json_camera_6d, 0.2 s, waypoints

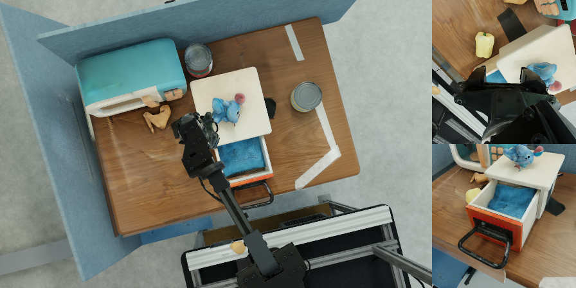R -28 -10 909, 7 1 100, 27 -96 -1, 50. Camera 1071, 0 -5 -100
{"arm": {"position": [-0.028, -0.010, 0.909], "rotation": [-0.961, -0.266, 0.073, 0.266, -0.964, -0.009], "gripper": 0.050}}

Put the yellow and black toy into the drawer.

{"arm": {"position": [-0.064, 0.017, 0.958], "rotation": [-0.919, -0.322, 0.228, 0.340, -0.940, 0.042], "gripper": 0.051}}
